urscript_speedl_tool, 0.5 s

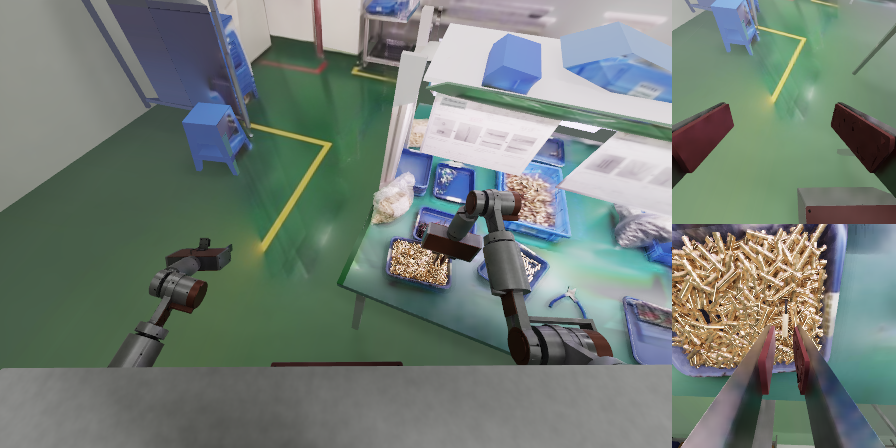R 339 820 443, -1 100 0, 94 1 -35, 14. L -406 808 485, 1 68 73, 100 -2 1, 84. Base. Camera 886, 0 81 59, 100 0 0

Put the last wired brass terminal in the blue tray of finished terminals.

speedl(in_tool([0.001, 0.003, 0.036, 0.00, 0.00, 0.05]), a=5) # right
rq_move(214) # right
speedl(in_tool([0.000, 0.000, 0.000, 0.00, 0.00, 0.00]), a=5) # left
rq_move(0) # left
set_base([0.000, 0.000, 0.000])
